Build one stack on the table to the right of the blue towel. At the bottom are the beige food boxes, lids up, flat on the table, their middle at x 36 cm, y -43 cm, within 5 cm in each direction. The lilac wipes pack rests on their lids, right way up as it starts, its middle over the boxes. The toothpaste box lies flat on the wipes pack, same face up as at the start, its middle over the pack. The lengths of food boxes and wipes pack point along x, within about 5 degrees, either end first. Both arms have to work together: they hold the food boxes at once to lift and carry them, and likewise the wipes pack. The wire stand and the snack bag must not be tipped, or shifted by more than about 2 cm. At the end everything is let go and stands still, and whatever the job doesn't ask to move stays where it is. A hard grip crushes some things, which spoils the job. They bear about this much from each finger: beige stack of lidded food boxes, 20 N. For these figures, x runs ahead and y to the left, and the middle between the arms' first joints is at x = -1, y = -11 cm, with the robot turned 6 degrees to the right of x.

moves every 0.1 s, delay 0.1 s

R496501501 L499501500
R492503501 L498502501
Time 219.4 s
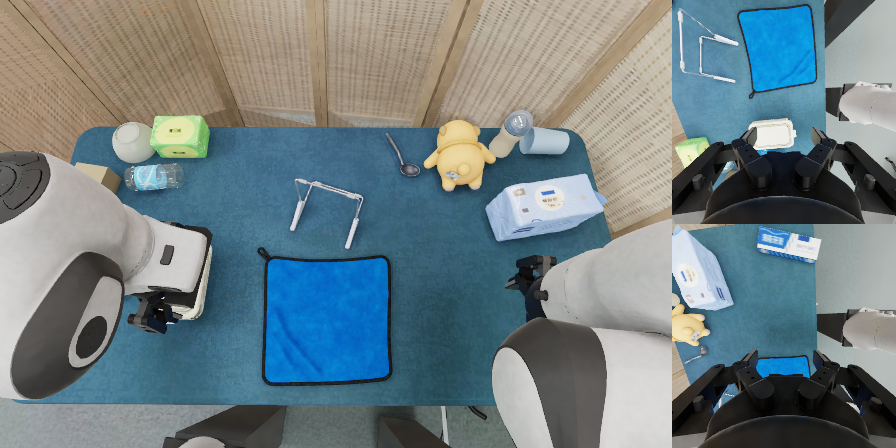C569 R564638266501600500489500401085e551553149 L440640280500600499487499401085e427554163

R481507503500500502500 L495505502500500499500
R474511504500500503500 L492507503500500498500
R469513506500500504500 L489509504500500497500
R468513506501500503500 L488509504500500497500
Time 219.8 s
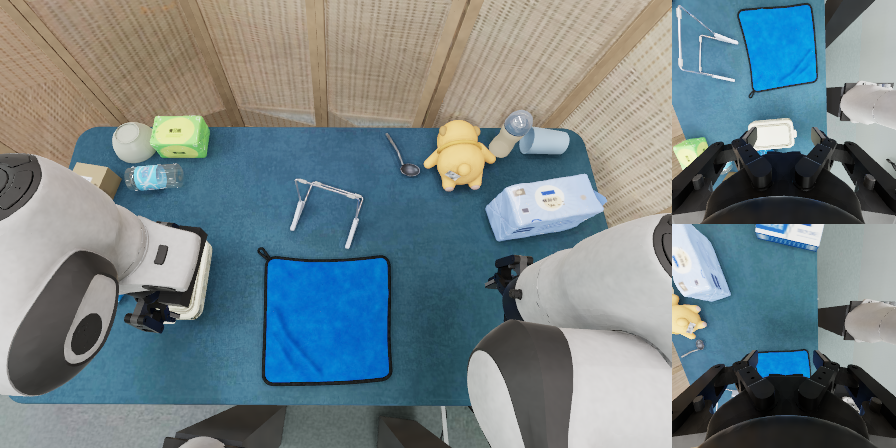C569 R554641268498600500489500401085e551552150 L438642280502600499487499401085e426553164

R467513506501500503500 L487511505500499497500
R467514505500500503500 L486513505500499497500
R467514506500500504500 L485514506500500496500
R468513507500500504500 L484514505499500496500
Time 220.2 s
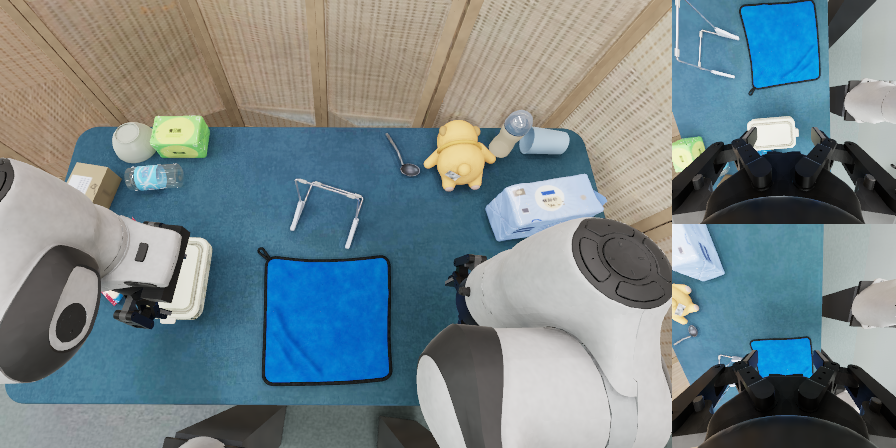C569 R540647270493600501490500401085e553551154 L432647282507600498488499401085e426552168

R467513506500500504500 L484513506499500496500
R467513505500500503500 L485513506500500496500
R467513506501500503500 L485513506500499496500
R467513506501500504500 L484513505500499496500
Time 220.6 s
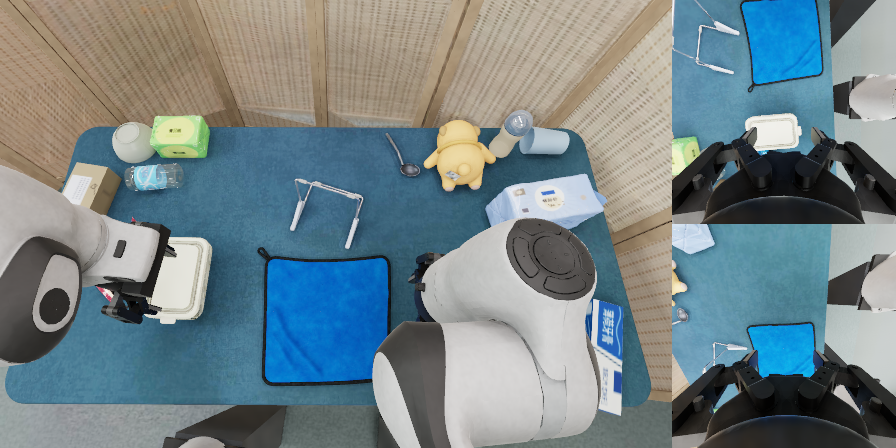C569 R526652272488599501490500401085e553549160 L425652284512599498489499401085e425550173

R467513506500500504500 L485514506500500496500
R467514506500500503500 L485513506500500496500
R466513507500500503500 L485513506500500496500
R466512506500500504500 L484512506500499496500
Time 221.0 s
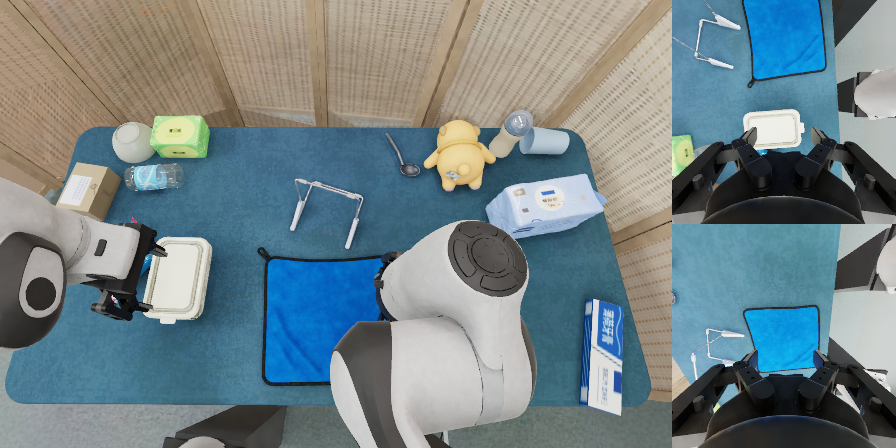C569 R512657274483598502490500400085e552547168 L419658286518598498489500401085e424548179

R467512506500500504500 L484513506500499496500
R467513506501500504500 L484513506500500496500
R466514506501500503500 L485513506500500496500
R467513506500500503500 L485513506500500496500
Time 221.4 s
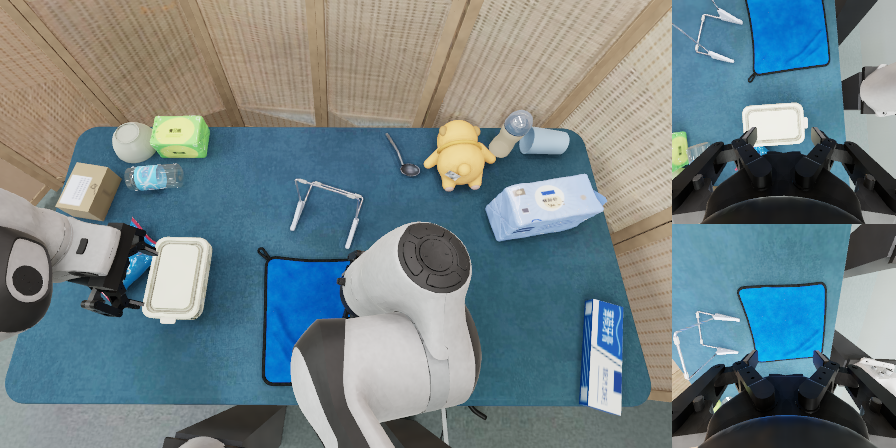C569 R499662276477597503491500400085e550546178 L412664288523597497490500401085e422547187

R466512507500500504500 L485513507500500496500
R466513506500500504500 L485513507499499496500
R467514505500500504500 L485513507499499496500
R466513506500500504500 L485513507500500496500
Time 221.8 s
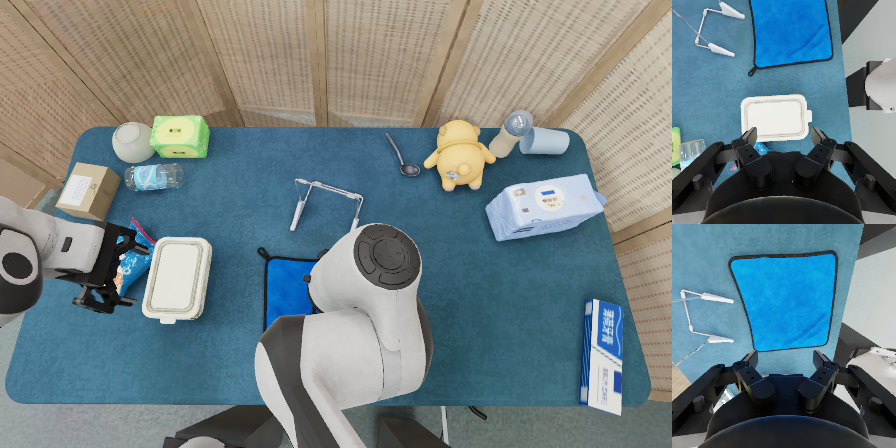C569 R485668278472596502491500400085e547546188 L406669290528596497491499400085e421546196

R466512507500500504500 L484513506500500495500
R466513506500500503500 L484513506500500496500
R466514506501500503500 L485513507500500496500
R467513506501500504500 L486513507500499496500
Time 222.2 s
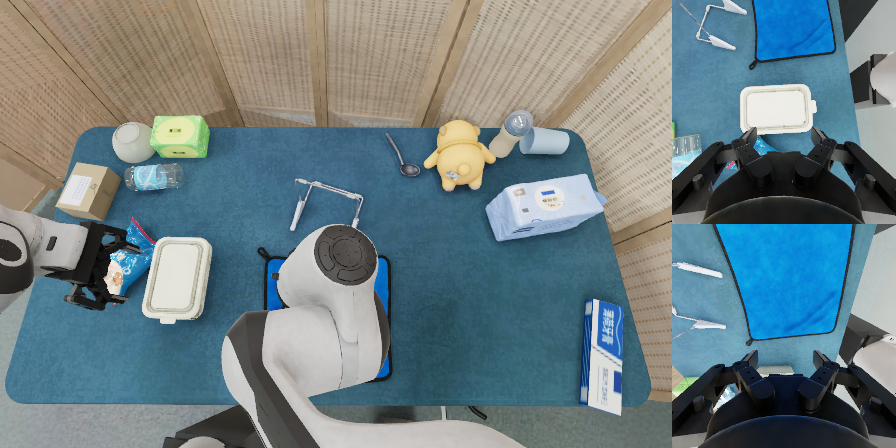C569 R471673281468595503492500400085e542548199 L399674292534594497491500400085e421546207

R467513505500500504500 L485513506500499496500
R467513506500500504500 L484513506500500496500
R466513507500500504500 L485512506500500496500
R466514506500500504500 L484513506499500496500
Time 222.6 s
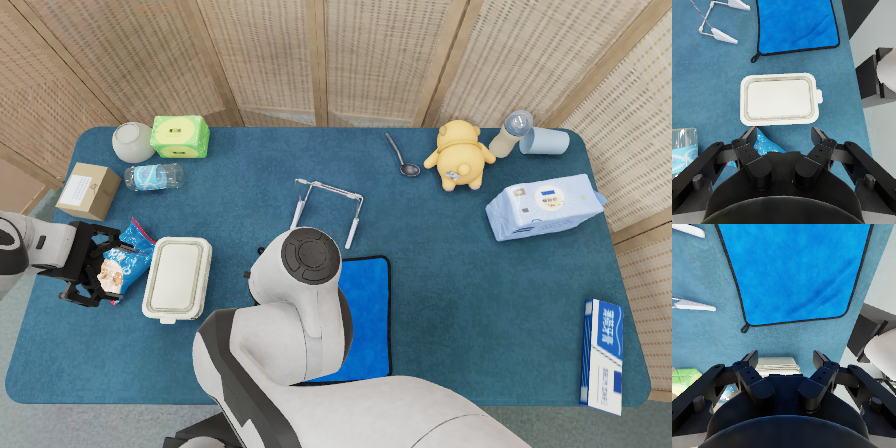C569 R457678283462593503492500400085e537552209 L393680295539592497492500400085e420548217

R466513506500500503500 L487513505500500496500
R466512506501500503500 L490513505500500496500
R467513506501500503500 L494513504500499497500
R469513507500500504500 L496512503
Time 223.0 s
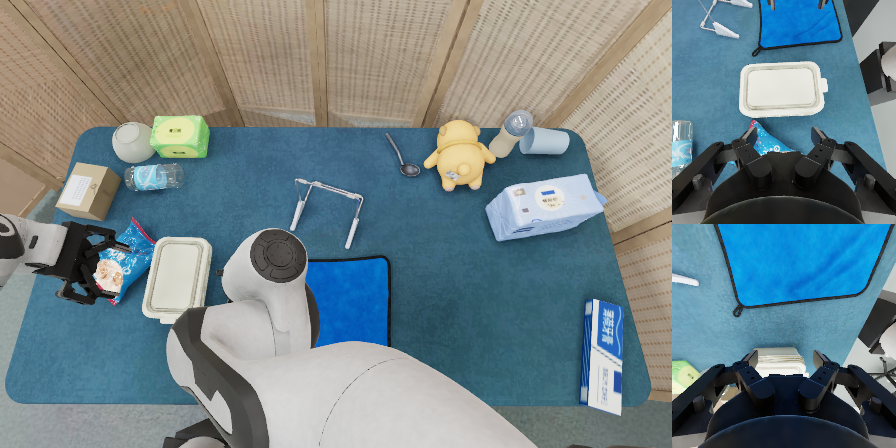C569 R443683285458591504492500400085e532557218 L389686296543590496492500400085e420551227

R481509505 L498507503500500498500
R486508508 L500505502
R487508509 L500505502
R484510510500500501500 L501506501
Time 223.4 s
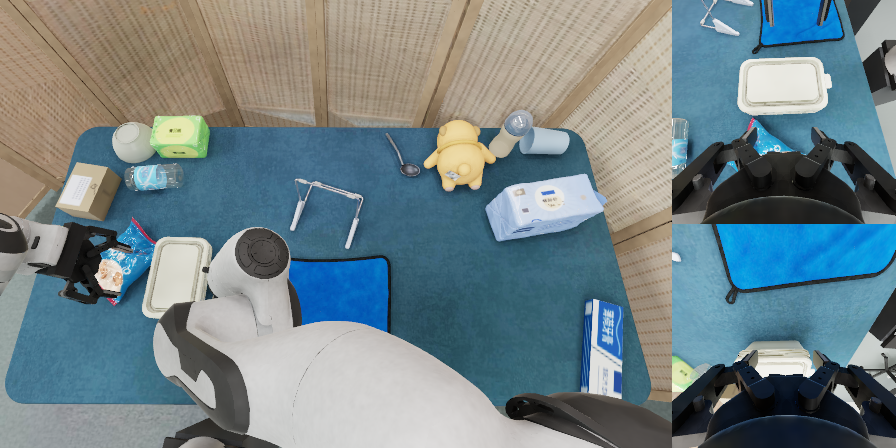C569 R436686288456590503492500400085e528561223 L389688297545589496492500400085e420553231

R488509508 L500505502
R494506507 L500504501
R495504507 L501503501
R495505507 L502503501
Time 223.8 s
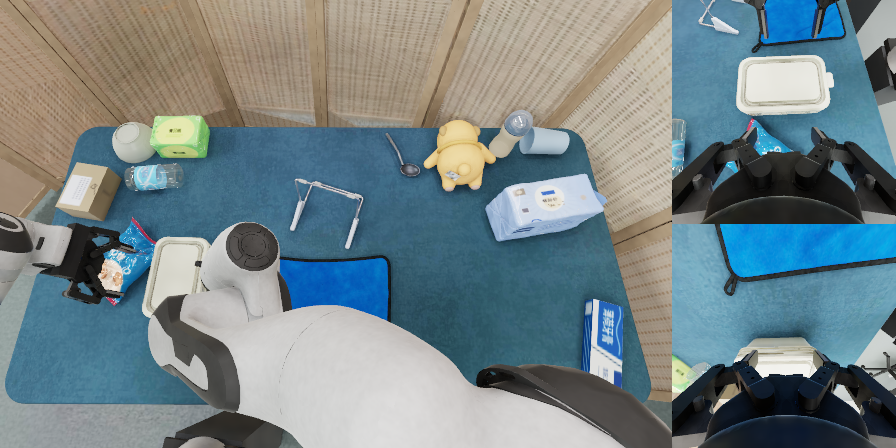C569 R433689291455589503492500400085e526565227 L389690297545589496492500400085e420553232

R495505506 L502503500
R496505505 L501503500
R497504504 L501503500
R498504504 L501502501
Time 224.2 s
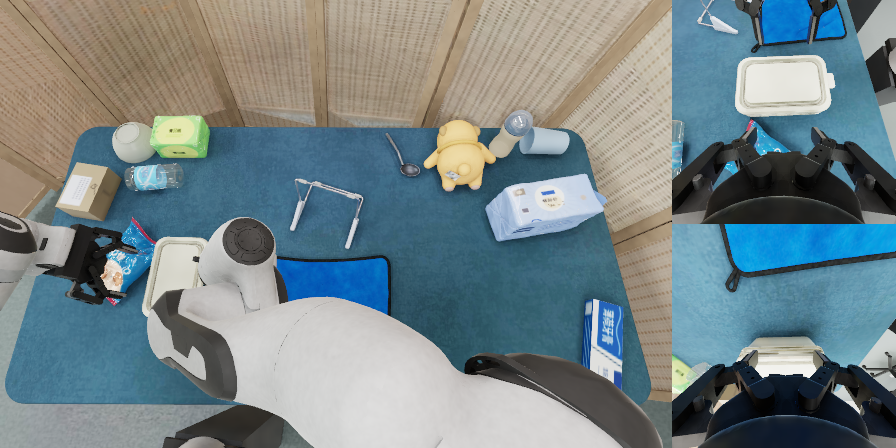C569 R431690293455589503492500400085e524566229 L390690297545589496492500400085e420553233

R498503503 L501502501
R498502502
R499502501
hold
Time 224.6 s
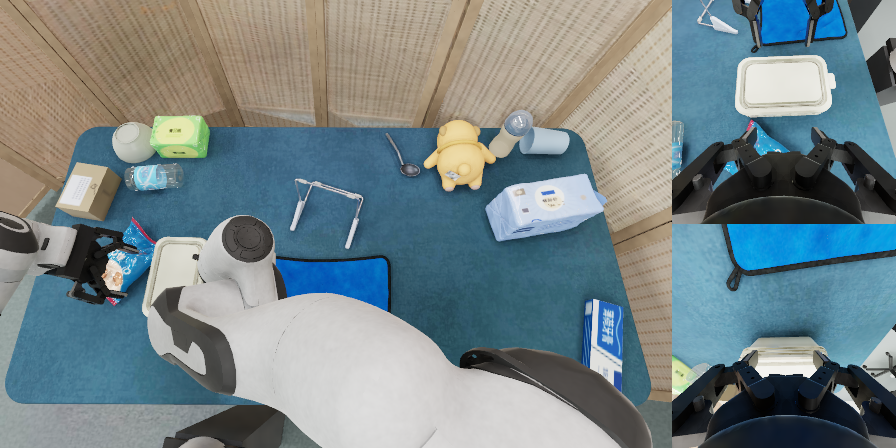C569 R431691294455589503492500400085e524567230 L390691297545589496492500400085e420553233

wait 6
R502500501500499500500 L502500499500499499500
R504500502500497500500 L504500499500497499500
R505502503500497501500 L505502498500497500500
R504504503500497501500 L506504499500497501500
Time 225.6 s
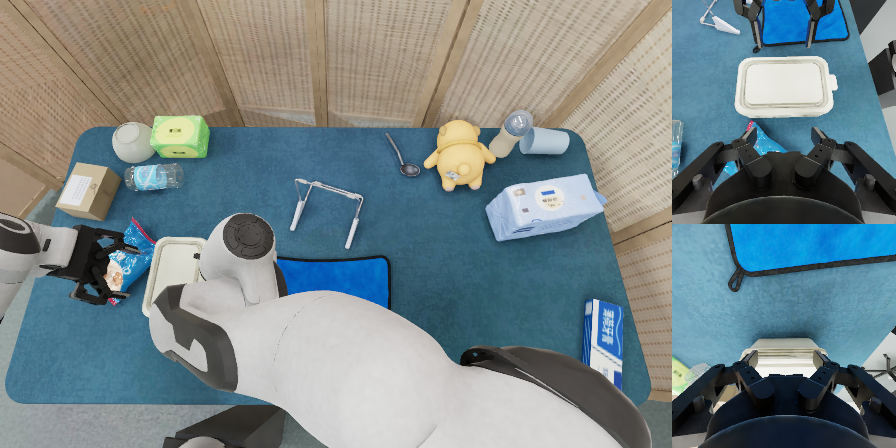C569 R432691295455589502495500400085e524568231 L391691297546589498495500400085e420554233

R499513501 L507512499
R495519500 L506519500
R492517501 L507517500
R491509501 L508510501
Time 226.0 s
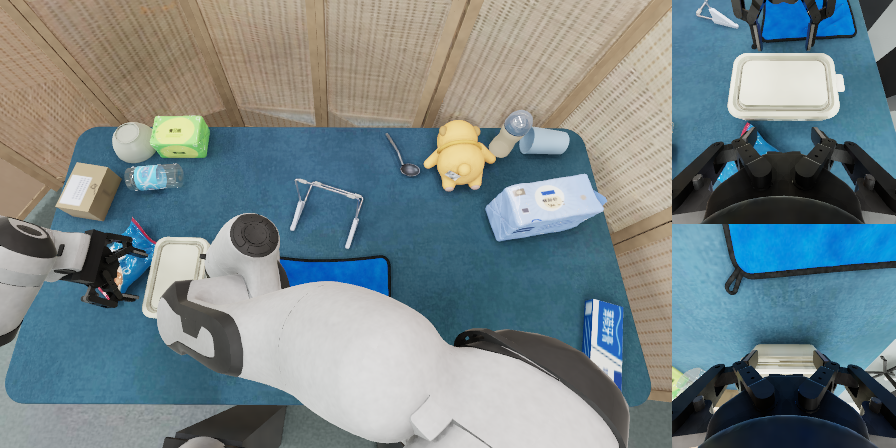C569 R431698295455589501497499400085e523571233 L394698296545589498497499400085e421554235

R489500501 L510500501
R489499501 L511499499
R492501500 L509499499
R493500501 L508498500
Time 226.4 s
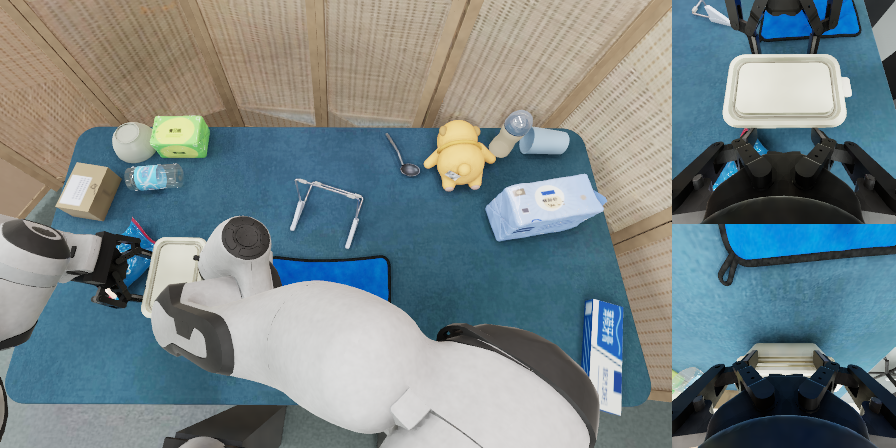C569 R428698295455589501497500400085e521573234 L396698296544590499497500400085e421555236

R494492500 L508491500
R494484500 L508483500
R494469499 L509469498
R494460497 L509462497
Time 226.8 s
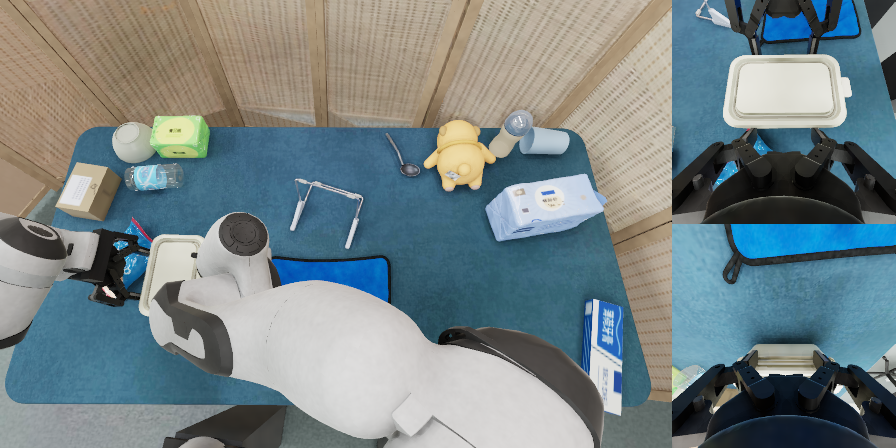C569 R428693296455589501497500400085e522570232 L396692297544590499497501400085e421552231

R495464497 L509465497
R495473497 L509474497
R495487498 L509488498
R494494498 L509494498
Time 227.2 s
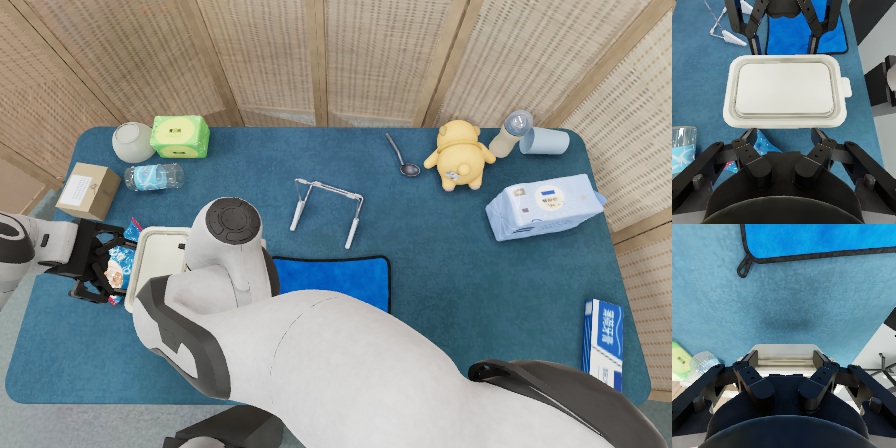C569 R428682296455589501497500400085e525565227 L396681297544590499497501400085e421549221

R494497498 L509498498
R494497499 L509499498
R494497499 L509499499
R494497499 L509499499
R494497499 L508499498
R494497499 L508499498
R494497499 L508498499
R494497499 L508498499
R498497499 L513499498
R501497498 L518499498
R512497498 L529500497
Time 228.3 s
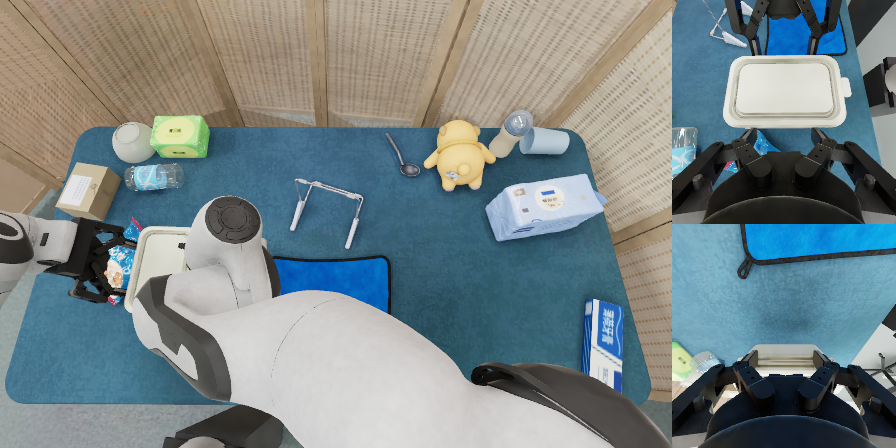C569 R429683295456590501497500400085e526564226 L398681296544590499497500400085e421549220

R520497497 L537500497
R526497497 L544501496
R527497496 L544501495
R527497496 L544501495
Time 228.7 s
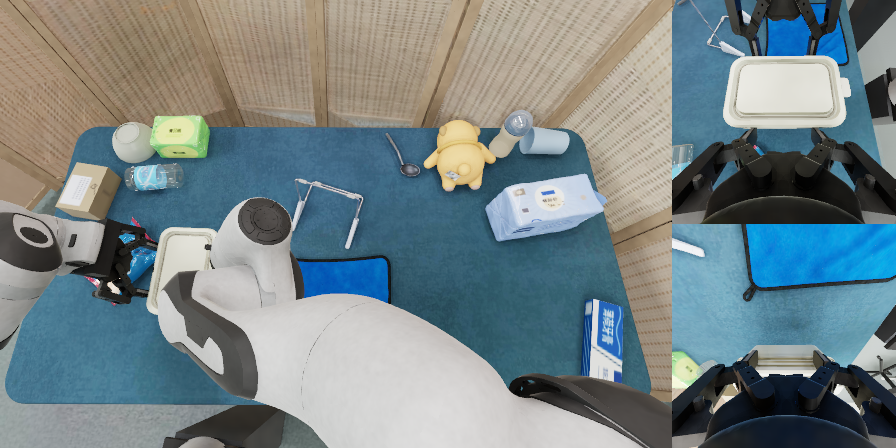C569 R442684295456590501497499400085e531561224 L411682296544590499497500400085e422547216

R527497496 L544501495
R528497496 L545501496
R527497496 L544501495
R527497496 L544501495
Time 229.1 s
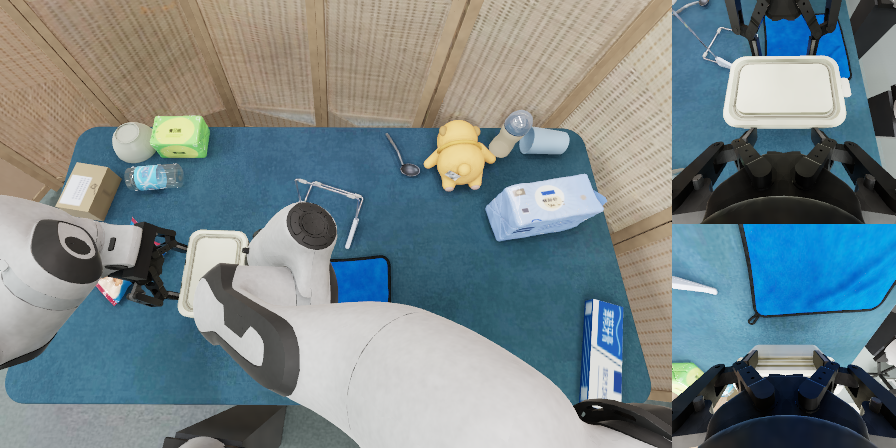C569 R457684294456590501497500400085e537557221 L425683295544590499497501400085e424547212

R527497496 L544501495
R527497496 L544501495
R527497496 L544500495
R526498496 L543500495
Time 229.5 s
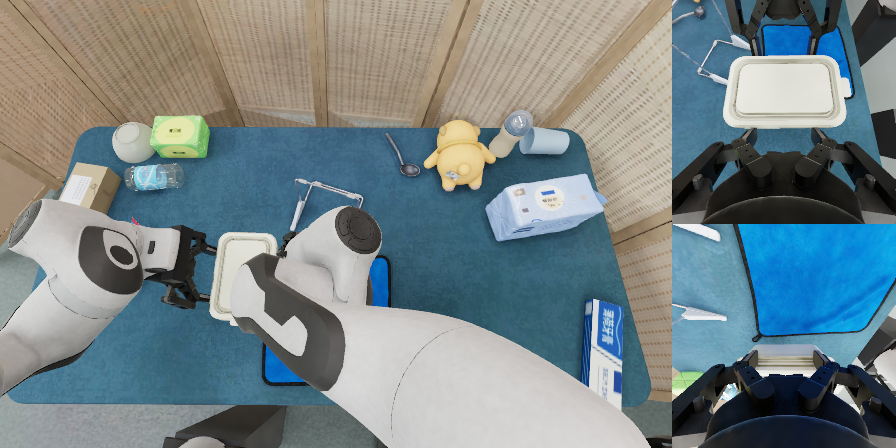C569 R472685292456590501497500400085e541554217 L440684293544590499497501400085e426546210

R527498496 L543500495
R527498496500499501500 L544501495499499498500
R527497496 L544500495
R527498496 L543500496
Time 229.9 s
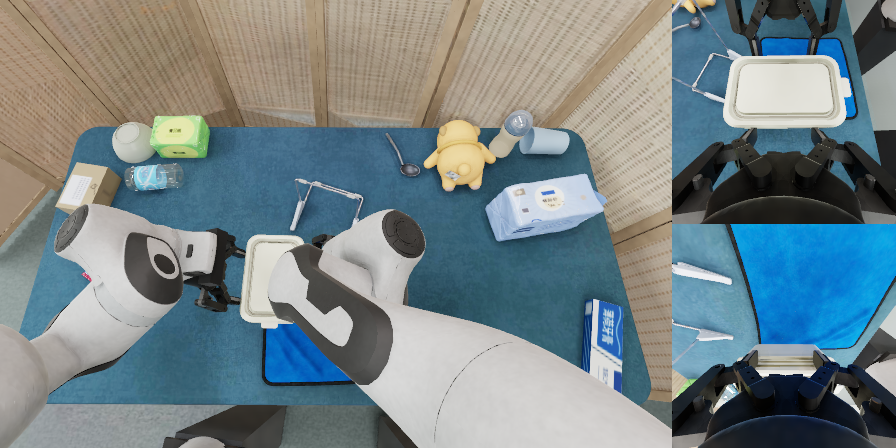C569 R487686291456590501498500400085e545551213 L455685292545589499498500400085e429546210

R526498496 L543500496
R527499496 L544501496
R527499496 L544501496
R527498497 L544500496
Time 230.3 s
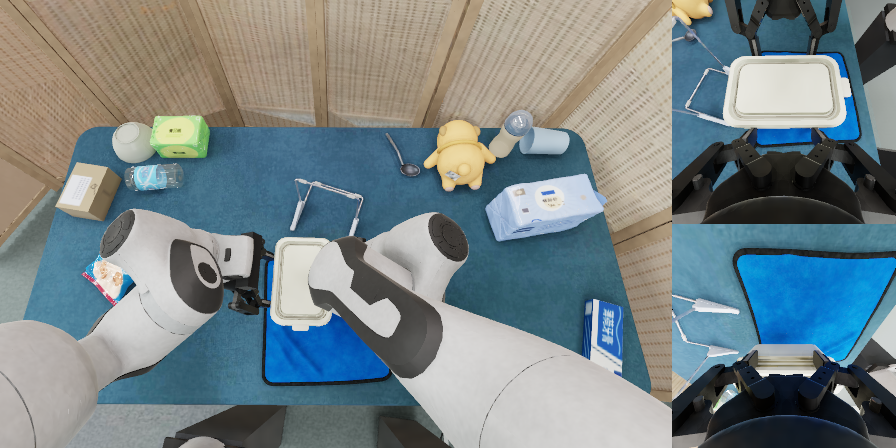C569 R501687290456590501497500400085e548550209 L470686291545589499498501400085e433546211

R526498497 L543500496
R526498497 L543500496
R527499497 L544500496
R527499497 L544500496
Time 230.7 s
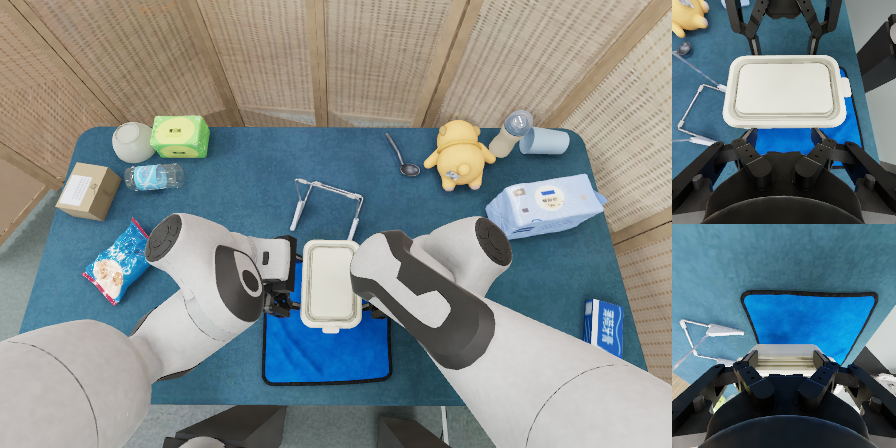C569 R516687289456590501497500400085e551549207 L484687290545590499498501400085e437547214

R527499497500499502500 L544500496
R527499497 L544500496500499499500
R527499497 L544500496
R527499496 L544500496
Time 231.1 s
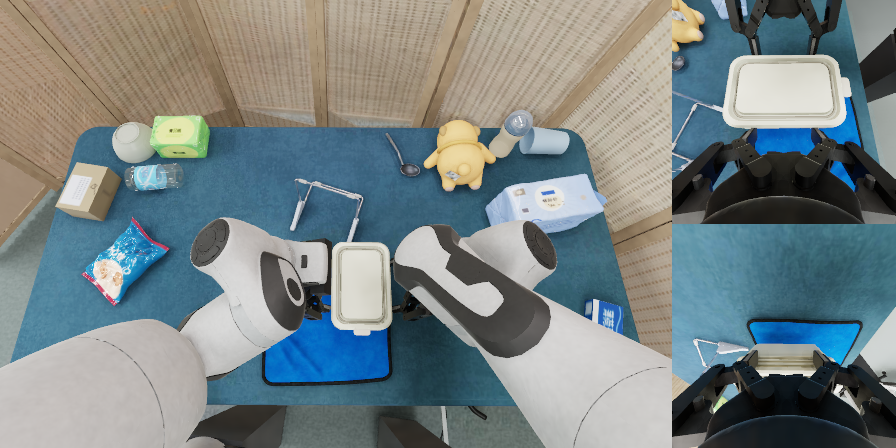C569 R531688288455589501498500400085e554549206 L499688288544590501499501400085e443548217

R526499496 L543500497
R527499497 L544499497
R527499497 L544499497
R527500497 L544499497
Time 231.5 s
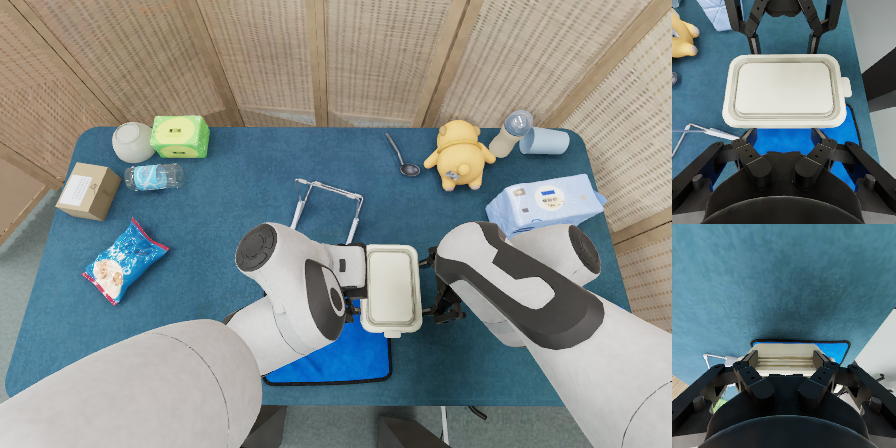C569 R546689287456590501498501400085e557549206 L514688287544590500498501400085e449550220

R526500498499499501500 L543499497
R526501497 L543499497
R526501497 L543499497
R527501497 L544499497
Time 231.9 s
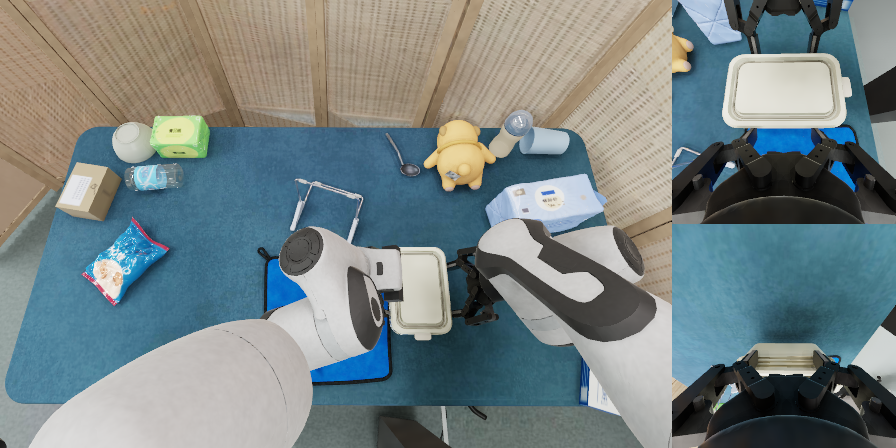C569 R560689286456590501498500400085e561549207 L528689286545589500498501400085e455553223

R527502498 L544499497
R526502498 L543499497
R526502498 L543499497
R526501498 L543499497499499499500
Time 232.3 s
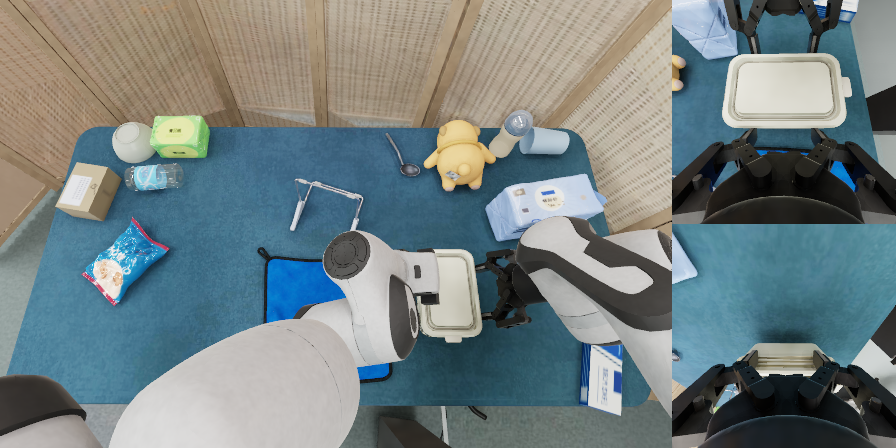C569 R575690284456590501498500400085e565550209 L543690285545589500499501400085e462556226

R524501498 L541498497
R511500498 L528498498
R507502499500499502500 L524499499
R506503499 L523500499
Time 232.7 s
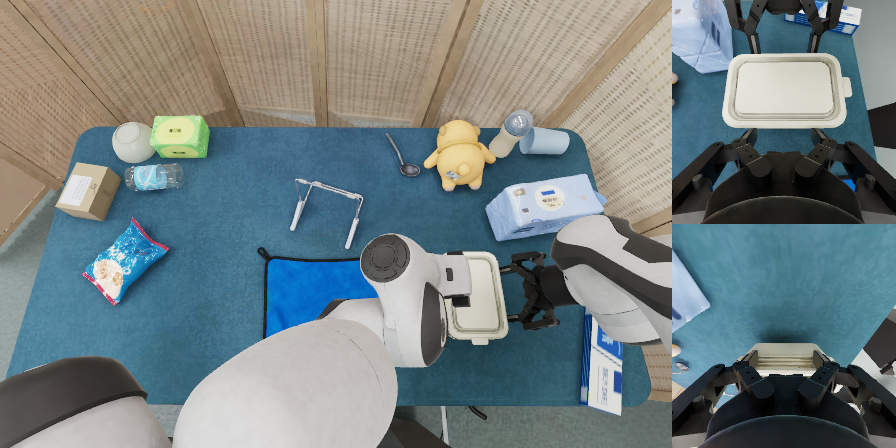C569 R585691284456590501499500400085e569551211 L553691284545589500499500400085e467560228

R508503499 L525499499
R501507499 L518503499
R494509500 L511505500
R493511500 L510507500
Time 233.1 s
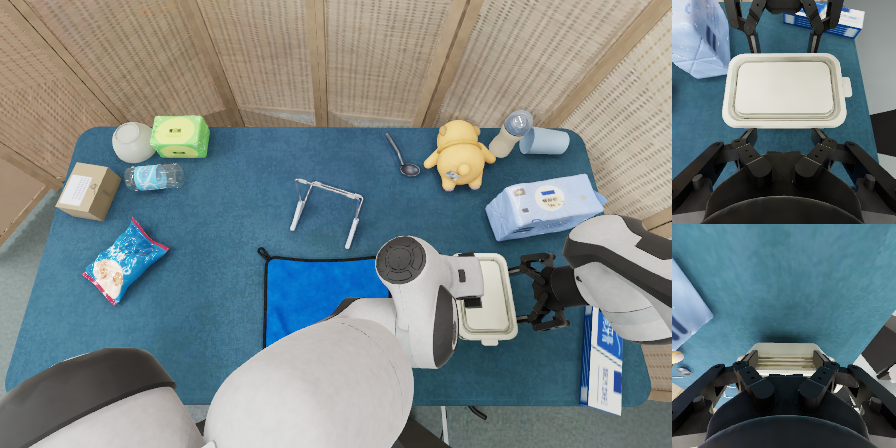C569 R590694283456590501499500400085e571553213 L558694283544590499499500400085e470562229

R493506500 L510502500
R492504500 L509500500
R491505500 L508500500
R491508499 L508503500
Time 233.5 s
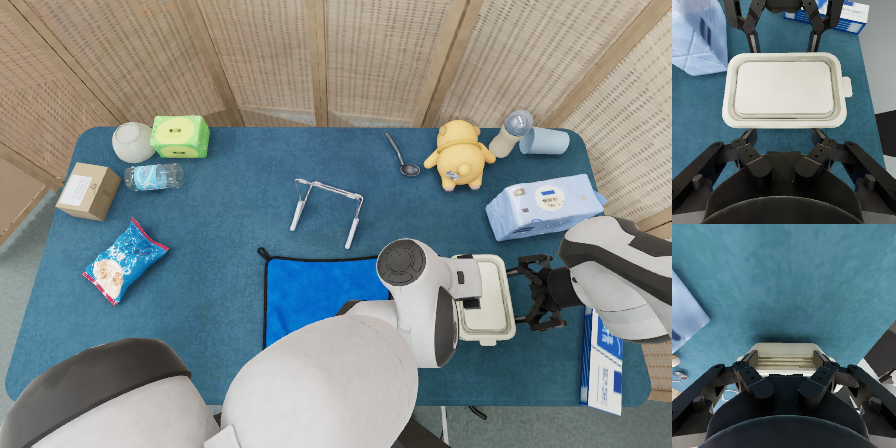C569 R590696283456590501499500400085e572554215 L558697283544590499499500400085e471564231

R492508500 L509503500
R492505500 L509500501
R491503500 L508499501
R491501500 L508499500
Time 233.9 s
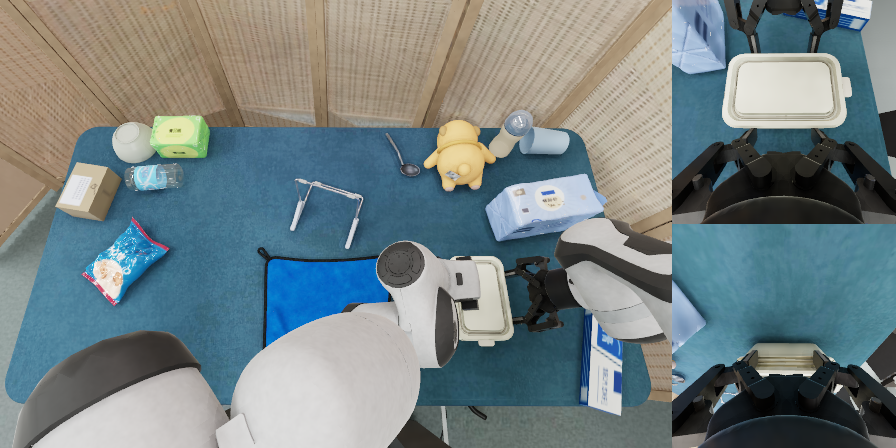C569 R590698283456590501499500400085e573555216 L558698283545590500499500400085e472565232

R491501500 L508498500
R491501500 L508498500
R491501500 L508498500
R491501500 L508498500
R491501500 L507498500
R490501500 L507498500
R490501500 L507498500
R496500500 L502498500
R501500500 L496498500
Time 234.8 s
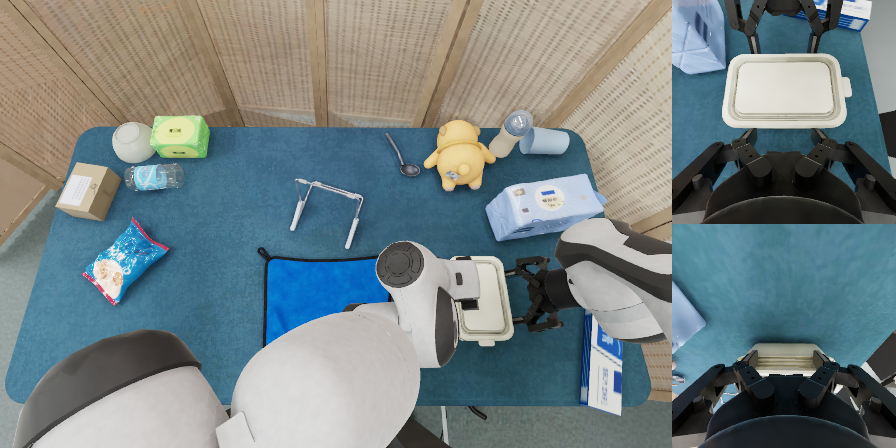C569 R590698283456590501499500400085e573555217 L558698283545589500499500400085e471564232

R510499500 L488498500
R518499500 L482497499
R513487500 L488485500
R503477500 L498474500500499499500
